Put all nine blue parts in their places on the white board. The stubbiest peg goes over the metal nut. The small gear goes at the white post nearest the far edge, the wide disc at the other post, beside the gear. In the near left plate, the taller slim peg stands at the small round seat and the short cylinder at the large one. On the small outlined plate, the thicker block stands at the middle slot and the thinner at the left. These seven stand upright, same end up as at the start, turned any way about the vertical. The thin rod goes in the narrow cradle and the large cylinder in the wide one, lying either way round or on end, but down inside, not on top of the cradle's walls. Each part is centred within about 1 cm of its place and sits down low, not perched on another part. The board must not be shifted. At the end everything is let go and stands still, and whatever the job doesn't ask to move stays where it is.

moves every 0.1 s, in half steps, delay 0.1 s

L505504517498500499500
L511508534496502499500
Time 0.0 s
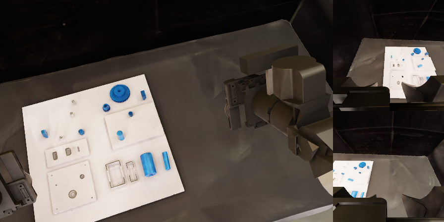C565 R547641320476566571595500532074 L427643278475568569594500534074

L516520559491502497500
L523534577484504496500
L518536562486502497500
L515542559484500496481
L515542559482500498481
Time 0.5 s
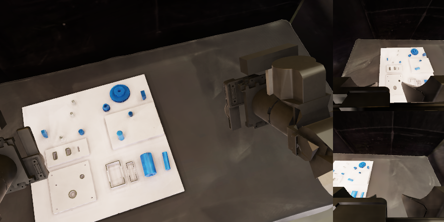C565 R547641320476566571595500532074 L431645290480571567595500530068

L518544566482502498491
L523558566476504495494
L524568556472504494483
L521566553472502494495
L524570551472504496496
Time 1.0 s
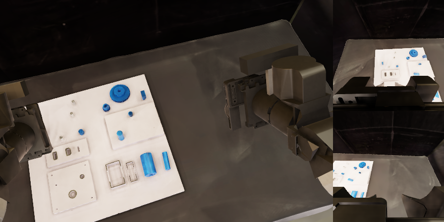C565 R547641320476566571595500532074 L434652305483577562596500526037

L525574548470504495489
L524574545470506495500
L523582541466506494505
L524586534464506493500
L525586531466508494500
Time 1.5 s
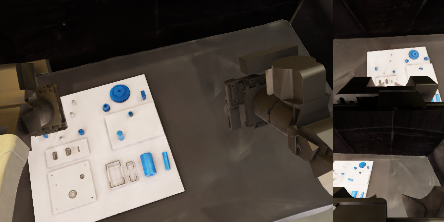C565 R547641320476566571595500532074 L438661319487584553597500523031

L523570508470506495500
L520566497472506496500
L518560492474506495500
L515560499476506495500
L516564497476506495500
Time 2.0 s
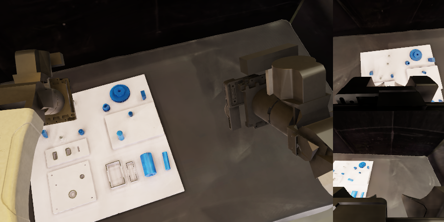C565 R547641320476566571595500532074 L440669326490589545598501520031

L516560491476506495500
L514554484478506496500
L513548481482506498500
L513548483484506496500
L512550485486506497500
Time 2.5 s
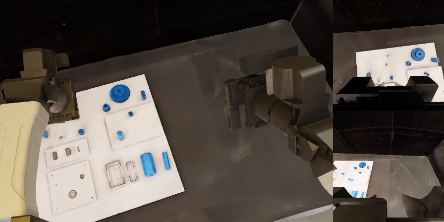C565 R547641320476566571595500532074 L440674327492591540598501520031

L511556487486506497500
L509558486485506499500
L509552488485504499500
L509548488487504500500
L509546488487504500500
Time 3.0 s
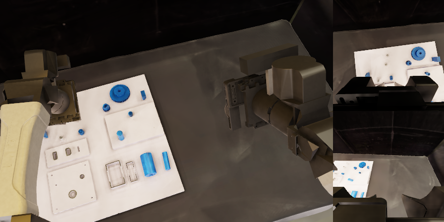C565 R547641320476566571595500532074 L441676326492592539598500519031

L508544490487504500500
L509542488488504498500
L508540490490504498500
L506526489492504499500
L503510497
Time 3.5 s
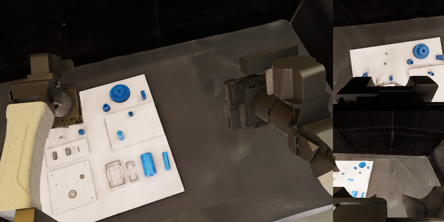C565 R547641320476566571595500532074 L441681325493594535598501518031

hold
L499494502
L499494502
L499494502
L499494502
L499494502
L499494502
L499494502
L499494502
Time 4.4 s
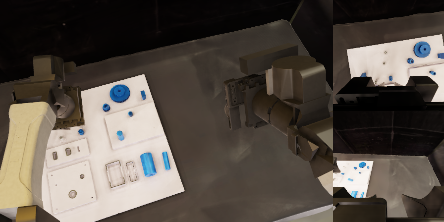C565 R547641320476566571595500532074 L442682325494594534599501517031

L498496499
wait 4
L501514498
L503526499
L503534497
L504526500
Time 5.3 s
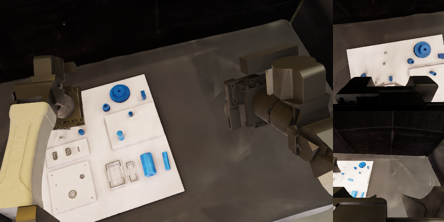C565 R547641320476566571595500532074 L442683325494594533599501517031

L504516506
L504508512506500500500
L505514510
L506516507
L506514507
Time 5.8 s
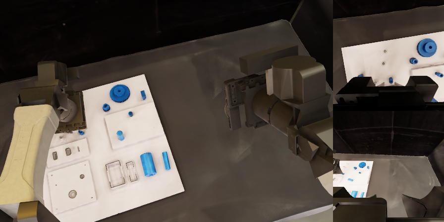C565 R547641320476566571595500532074 L442687324494594532599501517031

L506512507
L506514507
L507514505
L506510502
L505504504
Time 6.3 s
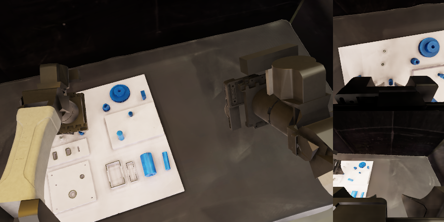C565 R547641320476566571595500532074 L442690324494594532599501516031

L505502504
L505502504
L506502502
L506502502
L503498503
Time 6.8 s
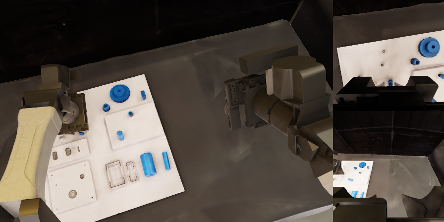C565 R547641320476566571595500532074 L443690324494594533599501516031

L500494504
L499492504
L499492504
L499492502
L499492502
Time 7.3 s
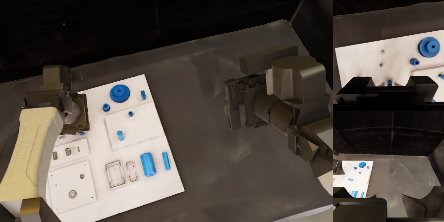C565 R547641320476566571595500532074 L443691325494594533599501516031

L497494501
L498494499
L498494499
L500494500
L498494499
L498494499
L498494499
L500494500
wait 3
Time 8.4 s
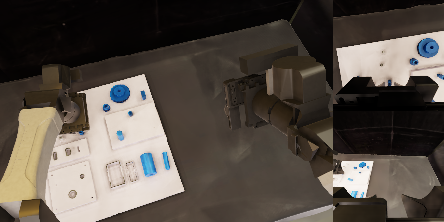C565 R547641320476566571595500532074 L443690325494594534599500516031

hold
L500502500500500500469
L500502500498500499469
L498502499498500499482
L498502499500500500491
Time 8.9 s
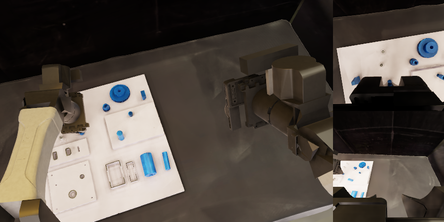C565 R547641320476566571595500532074 L443690325494594534599500516010

L500502500500500500491
L500502500500500500491
L498484499
L498466499
L477444492500496500491
L458428487502494501491
L446446478502492501491
L442464472500492500491
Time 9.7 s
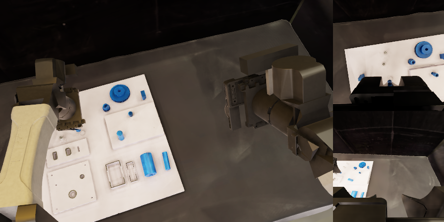C565 R547641320476566571595500532074 L441683325493594535598500518010

L451482476500494500491
L467498479497498501491
L481510482
L493516491
L496516494
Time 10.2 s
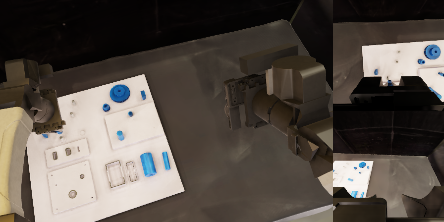C565 R547641320476566571595500532074 L431680321491593534597500525010

L496516499502502501491
L496516500
L496516505
L497508508506502502491
L497502509506502502491
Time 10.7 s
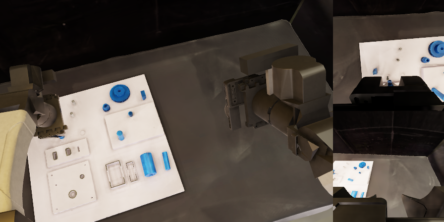C565 R547641320476566571595500532074 L431684320491594533597501524010

L497498508
L496494505
L497496503
L497496503
L497496503
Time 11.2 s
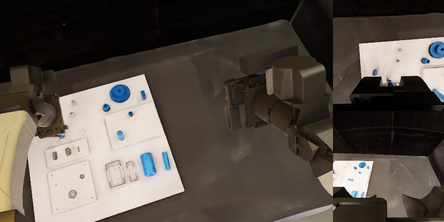C565 R547641320476566571595500532074 L431684320491594534597500524010

hold
hold
hold
hold
L497506497
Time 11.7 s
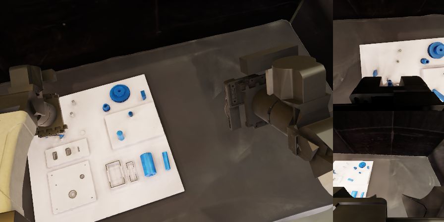C565 R547641320476566571595500532074 L431683321491593535597501524010

L493510495
L493510495
L493508495
L496504499
L498502499
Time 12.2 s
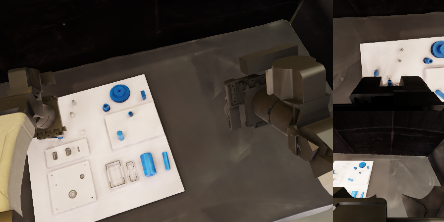C565 R547641320476566571595500532074 L430685320491593534597501524010

hold
hold
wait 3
L502502501499498497491
hold
hold
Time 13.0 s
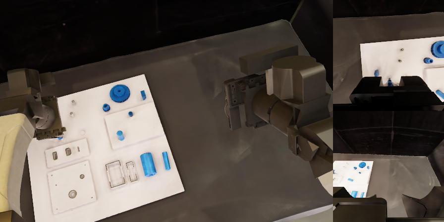C565 R547641320476566571595500532074 L430685320491593535597501524010

hold
hold
hold
hold
hold
L503504499
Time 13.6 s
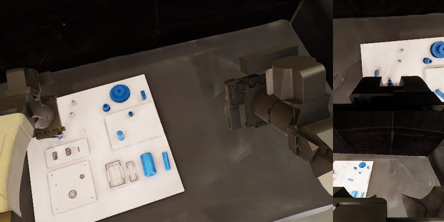C565 R547641320476566571595500532074 L430684320491593535597500524010

L503506499
L501508498
L501508498
L500508500
L500508500
L500508500
L500508500
L500508500
L500508500
L500506500
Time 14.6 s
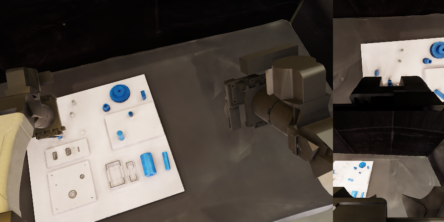C565 R547641320476566571595500532074 L430684320491593535597500524010

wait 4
L500504500
L501510498498500499491
L501514498
L501520498
L501524496496500499491
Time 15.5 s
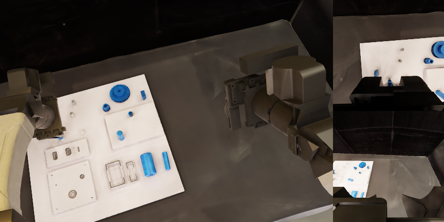C565 R547641320476566571595500532074 L430685320491594534597500524010

L501522496
L501520496
L501516496
L501512496
L501510496
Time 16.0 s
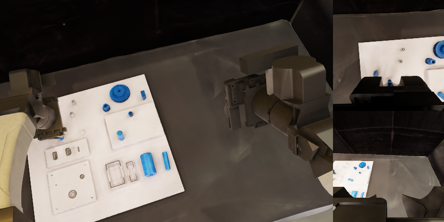C565 R547641320476566571595500532074 L430687320491594533597500524010

L501512496
L501510496
L501510496
L501510496
L501510496
L501510496
L500500500500500500491
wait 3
L500500500500500500514
L500500500500500500514
L500500500500500500514
hold
L499494502
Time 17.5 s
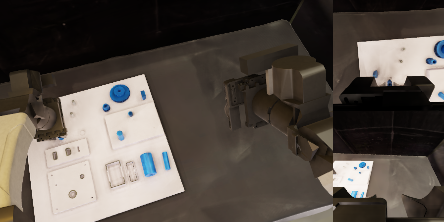C565 R547641320476566571595500532074 L430688320492594533597500524024

L499492502
L499492502
L499492502
L499492502
L499492502
L499492502
L499492502
L499494502
L499494502
L499494502
L499494502
L499494502
L499494502
L499494502
L499494502
L499494502
L499494502
L499494502
L499494502
L499494502
L499494502
L499494502
L499494502
L499494502
L500496500
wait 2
L500480500
L501464498
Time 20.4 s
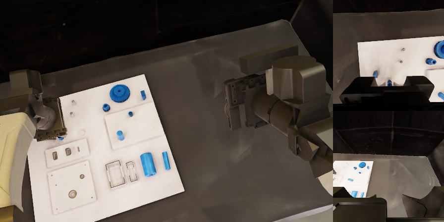C565 R547641320476566571595500532074 L430688320492594533597500524024

L480444503504490501500
L458436504505480504500
L444456501503476503500
L442484496501474503500
L453516489495478502500
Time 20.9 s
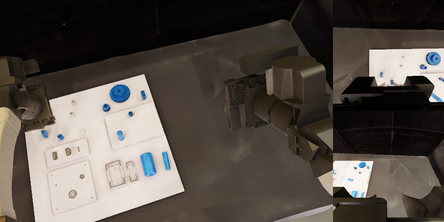C565 R547641320476566571595500532074 L424675324488591541595499531024

L466534488491482501500
L479534492491488501500
L487540495492490499500
L492546497492494499500
L495554496492494499500
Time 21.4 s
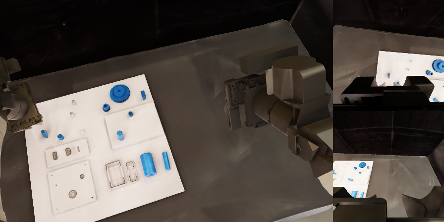C565 R547641320476566571595500532074 L418674323483590541592499540024

L495560496492496499500
L495566496489494500500
L496556494489496500500
L494548498491496501500
L497548497492498499500
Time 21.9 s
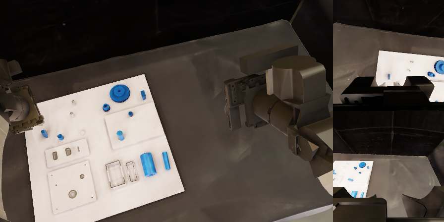C565 R547641320476566571595500532074 L418676323483590540591499542024

L498548495492498499500
L498550495490498498500
L499548491490498498500
L498542493490498498500
L498538493492498499500
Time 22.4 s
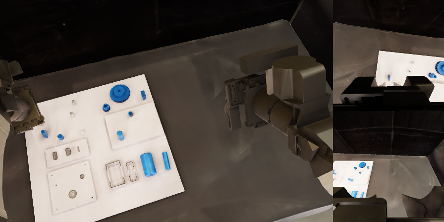C565 R547641320476566571595500532074 L418678324482590540591499542024

L500528496494498500500
L499512497
hold
L499492502
L499492502
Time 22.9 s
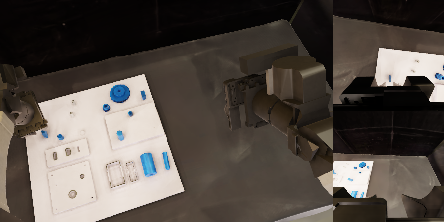C565 R547641320476566571595500532074 L417683323482592536590500543024

L499494502
L499494502
L501494503
L500494500
L500494500
L500494500
L500494500
L500494500
L500494500
L500494500
L500494500
L500494500
L500494500
L501506503500504500500
L501514503
L500522504500506500500
L501522503500506500500
L501522503500508500500
L500522504500508500500
L500524504500508500500
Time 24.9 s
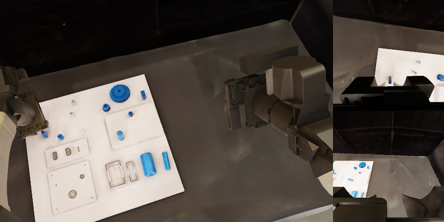C565 R547641320476566571595500532074 L417685323482591537591501542024

L500522504501508498500
L501524503501508498500
L501522503499508497500
L504518501498508499500
L503514503500506500500
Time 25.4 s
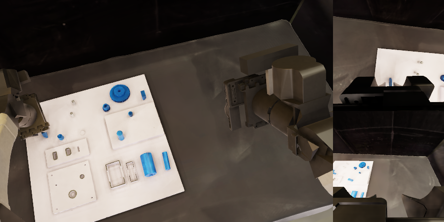C565 R547641320476566571595500532074 L417687323482591537591501541024

L504514501
L504514501
L506512500499506497500
L506508502499506497500
L504508500
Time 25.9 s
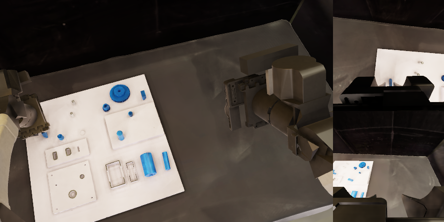C565 R547641320476566571595500532074 L417688323482591538592501540024

L504508500
L503508499
L503508499
L501508498
L501508498
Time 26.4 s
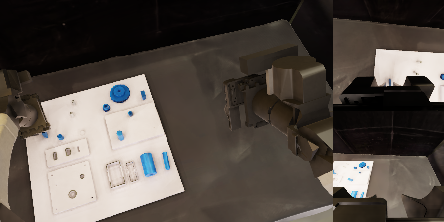C565 R547641320476566571595500532074 L417688324484591538593500538024

L501508498
L501508498
L501506498
L501506498
L501506498
L501506498
L499506497
L498504499
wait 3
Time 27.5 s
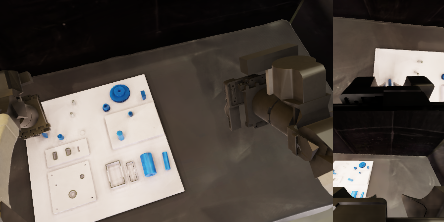C565 R547641320476566571595500532074 L417689324484591538593500538024

hold
hold
L500496500500500500476
L500496500500500500476
L500496500500500500489
L500496500500500500494
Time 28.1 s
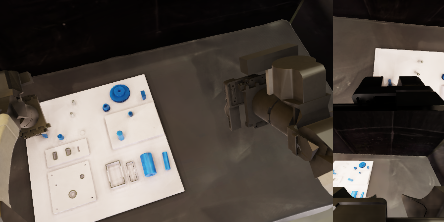C565 R547641320476566571595500532074 L417689323484591538593501538006

L500496500500500500494
L500496500500500500494
L501478498
L501460496
L517444472502504501494
L532436448504508501494
L540448432504510501494
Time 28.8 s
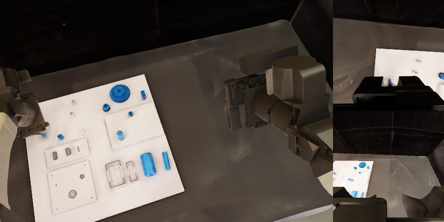C565 R547641320476566571595500532074 L417686323484591537593501538006

L534446449511510504494
L528450476518510504494
L524462492518510504494
L520472499516508504494
L514480503514508503494
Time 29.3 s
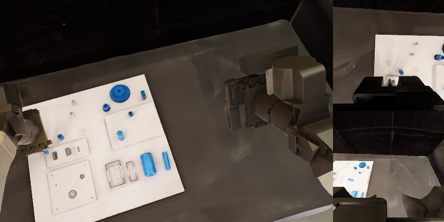C565 R547641320476566571595500532074 L423683309486593535594501535006

L511482506514506503494
L508482507514506503494
L508482507514506503494
L507482509514506503494
L507478511514504503494
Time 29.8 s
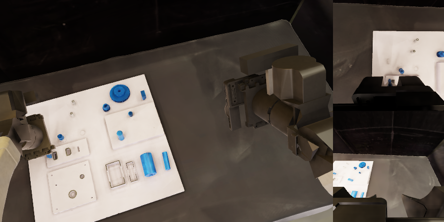C565 R547641320476566571595500532074 L424687308487593535594501533006

L507476511514504503494
L507476509512504502494
L508476507510504502494
L508476507510504502494
L508476507509504503494
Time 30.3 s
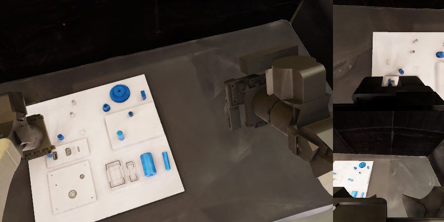C565 R547641320476566571595500532074 L424687308487592537594501533006

L508478507508504503494
L504478508508502503494
L500486504
L497496501
L499504497
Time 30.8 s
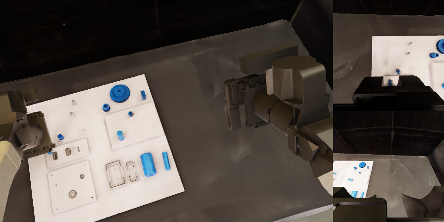C565 R547641320476566571595500532074 L425683310486590541595500531006

L500508496
L498508495
L500506496
L499504497
L499504497
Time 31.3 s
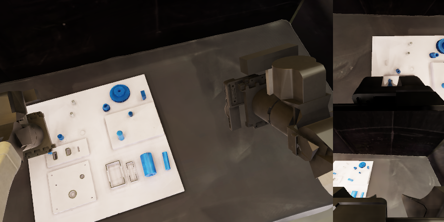C565 R547641320476566571595500532074 L425683310486590542595500531006

L499504497
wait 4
L504506495
L507510492
L508510490
L508502496
L508494503506500500494
L508492503508500501494
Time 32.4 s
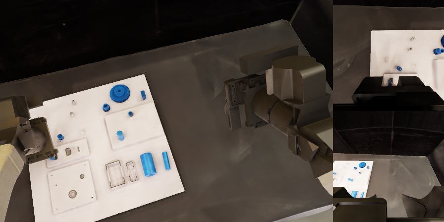C565 R547641320476566571595500532074 L426687307487591538595501531006

L508492503506500502494
L507492505
L507492505
L507492505
L505492504
L505492504
L503492503
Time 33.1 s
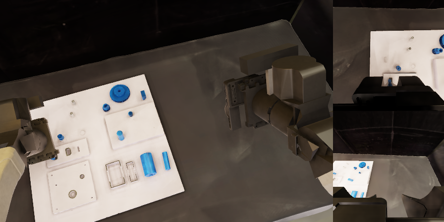C565 R547641320476566571595500532074 L426687307487591540595501530006

L503492503
L501492503
L497492501
L497492501
L497494501
